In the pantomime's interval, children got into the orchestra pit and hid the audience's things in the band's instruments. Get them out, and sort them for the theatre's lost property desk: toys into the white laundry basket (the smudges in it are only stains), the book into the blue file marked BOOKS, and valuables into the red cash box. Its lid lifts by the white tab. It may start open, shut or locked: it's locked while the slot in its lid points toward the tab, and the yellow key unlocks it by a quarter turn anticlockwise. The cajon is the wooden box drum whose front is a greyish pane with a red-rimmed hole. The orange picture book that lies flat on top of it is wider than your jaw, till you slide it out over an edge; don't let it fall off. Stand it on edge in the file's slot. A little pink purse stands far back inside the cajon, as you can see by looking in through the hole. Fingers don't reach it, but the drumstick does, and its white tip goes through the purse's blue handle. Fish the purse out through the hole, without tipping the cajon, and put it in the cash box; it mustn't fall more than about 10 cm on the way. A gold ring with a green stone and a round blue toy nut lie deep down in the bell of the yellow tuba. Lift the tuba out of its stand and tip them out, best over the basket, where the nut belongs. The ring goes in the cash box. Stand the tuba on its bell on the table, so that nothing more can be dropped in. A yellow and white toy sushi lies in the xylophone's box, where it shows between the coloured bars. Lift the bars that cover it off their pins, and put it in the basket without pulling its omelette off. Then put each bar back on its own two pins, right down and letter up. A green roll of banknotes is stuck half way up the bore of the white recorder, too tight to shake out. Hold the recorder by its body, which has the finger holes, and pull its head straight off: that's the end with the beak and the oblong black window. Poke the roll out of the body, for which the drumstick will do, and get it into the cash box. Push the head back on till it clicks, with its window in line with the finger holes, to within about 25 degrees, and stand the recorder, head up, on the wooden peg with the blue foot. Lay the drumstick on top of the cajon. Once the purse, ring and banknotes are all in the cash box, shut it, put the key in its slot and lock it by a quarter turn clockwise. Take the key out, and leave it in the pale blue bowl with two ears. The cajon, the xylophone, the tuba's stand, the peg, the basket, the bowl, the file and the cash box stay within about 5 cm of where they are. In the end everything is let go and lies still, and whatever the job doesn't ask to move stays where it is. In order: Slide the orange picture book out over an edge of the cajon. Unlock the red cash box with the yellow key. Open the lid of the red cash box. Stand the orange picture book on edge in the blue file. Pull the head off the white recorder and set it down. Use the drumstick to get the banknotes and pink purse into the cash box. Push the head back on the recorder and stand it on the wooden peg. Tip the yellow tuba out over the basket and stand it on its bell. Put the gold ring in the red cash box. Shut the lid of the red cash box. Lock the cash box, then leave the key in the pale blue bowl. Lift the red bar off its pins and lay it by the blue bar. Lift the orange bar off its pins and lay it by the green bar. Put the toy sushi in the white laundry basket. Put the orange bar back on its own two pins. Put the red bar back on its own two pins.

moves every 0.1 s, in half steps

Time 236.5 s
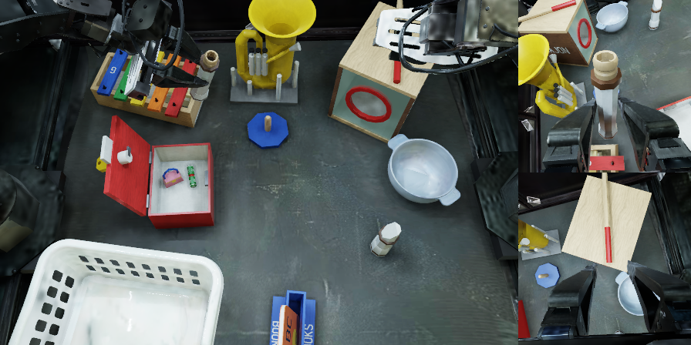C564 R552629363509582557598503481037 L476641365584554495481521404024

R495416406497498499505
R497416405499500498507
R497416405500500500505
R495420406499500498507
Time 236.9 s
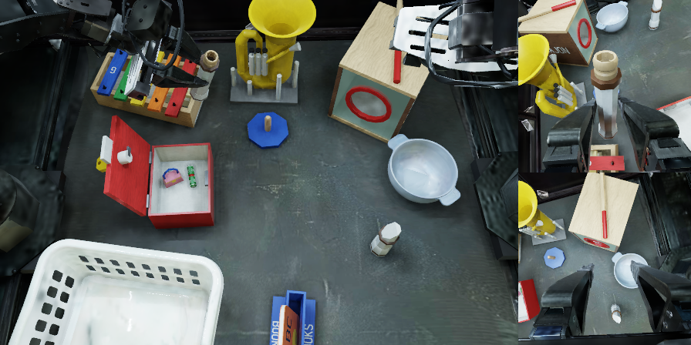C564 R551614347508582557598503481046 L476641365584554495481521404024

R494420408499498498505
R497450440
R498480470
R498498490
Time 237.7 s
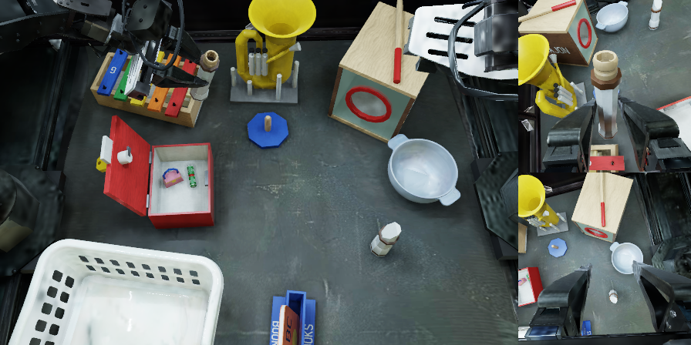C564 R551605338508582557598503482049 L476641365584554495481521404024

R499504498
R501502497
hold
hold
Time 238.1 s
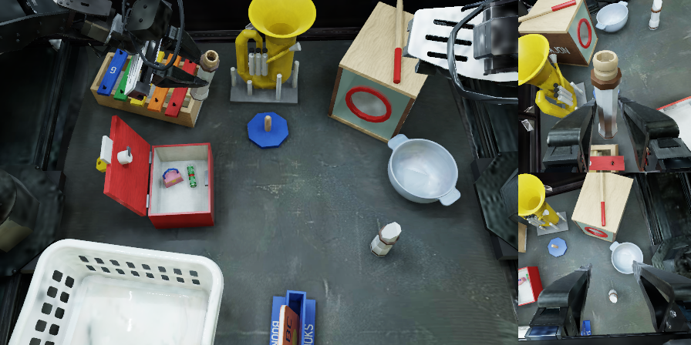C564 R551605338508582557598503482049 L476641365584554495481521404024

hold
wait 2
R494508496501500497500
R478528481505500496500
R461556461510498493500
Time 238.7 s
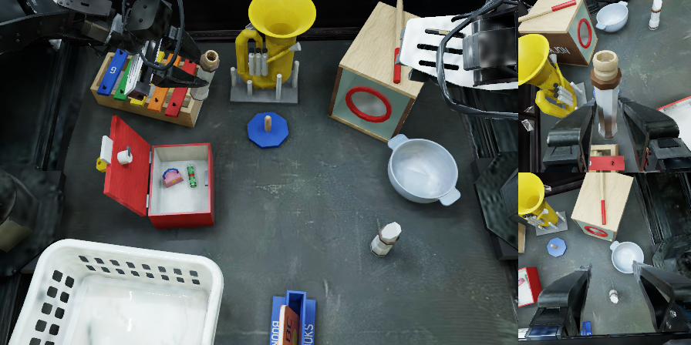C564 R549608336510581558598502481049 L476641365584554495481521404024

R446588439514496492500
R441616417517494490500
R448640403522492490500
R463658392526488490500
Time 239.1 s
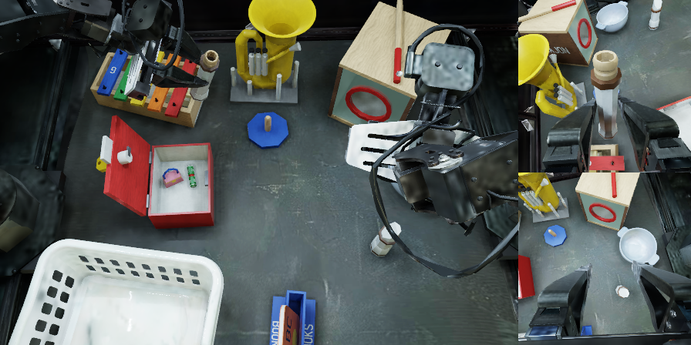C564 R539629321512573568599499483049 L476641365584554495481521404024

R483668389529486491500
R506672395532484494500
R526668407531482497500
R541656425530482500500
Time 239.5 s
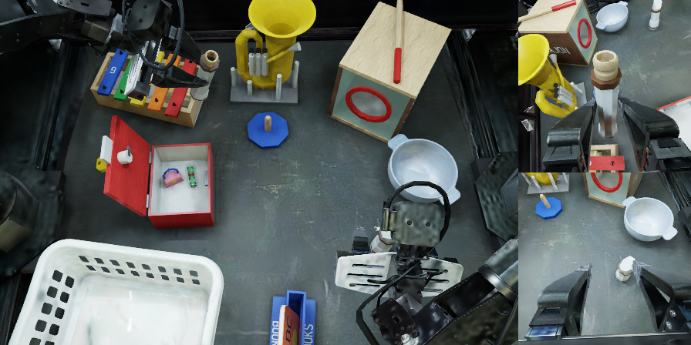C564 R539660302507558581600500492049 L476641365584554495481521404024

R550636445528482503500
R551612462524484505500
R544582476517488503500
R530550489512492501500
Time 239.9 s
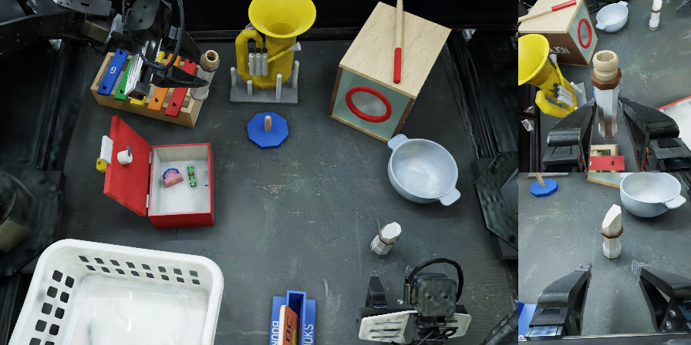C564 R546678295498547588600503501049 L476641365584554495481521404024

R515520500504496500500
R508504503
R504498505
R504496505
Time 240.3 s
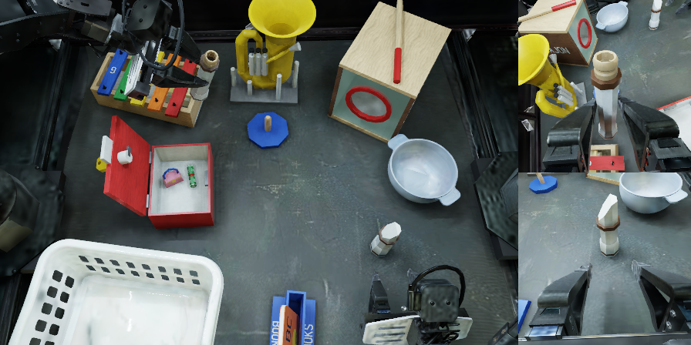C564 R548681294496546589600504503049 L476641365584554495481521404024

R504496505
R504494505
R502494504
R501494502
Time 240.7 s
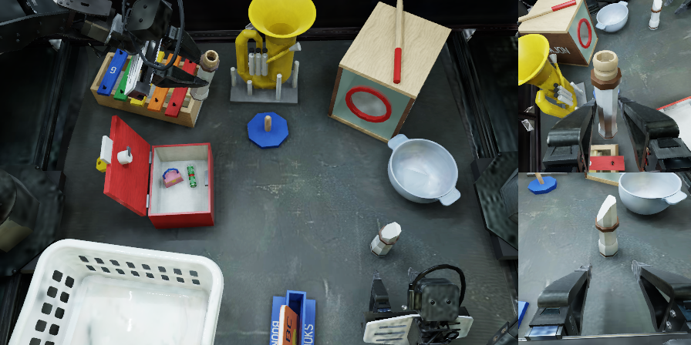C564 R548681295496545589600503503049 L476641365584554496481521404024

R500494500
R500496500
R500494500
R500496500
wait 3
R500504509500504500500
R497510519
